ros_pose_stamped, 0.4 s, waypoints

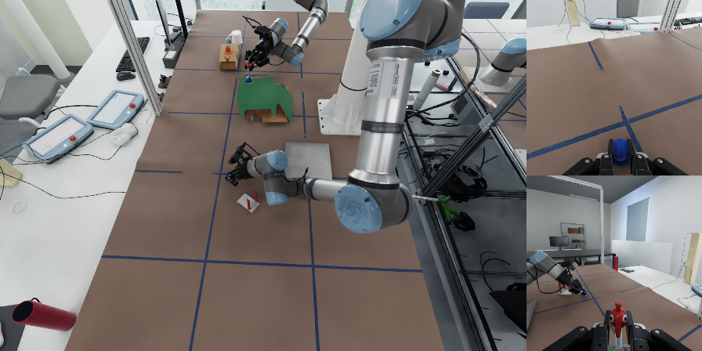R 492 -68 249, 50 84 -21, 86 -51 0, 24. L 557 422 35, 67 -25 -70, -35 -94 -1, 22. Camera 378 1109 1013, 2 -58 -82, -100 -4 -1
right_pose: {position: {x: 0.4924, y: -0.0684, z: 0.2490}, orientation: {x: -0.675, y: -0.386, z: -0.545, w: 0.312}}
right_gripper: {position: 0.0239}
left_pose: {position: {x: 0.5569, y: 0.4224, z: 0.0347}, orientation: {x: 0.907, y: -0.167, z: 0.380, w: 0.067}}
left_gripper: {position: 0.0218}

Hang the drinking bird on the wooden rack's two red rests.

right_gripper: {position: 0.0000}
left_pose: {position: {x: 0.5553, y: 0.4217, z: 0.0308}, orientation: {x: 0.907, y: -0.167, z: 0.381, w: 0.068}}
left_gripper: {position: 0.0004}
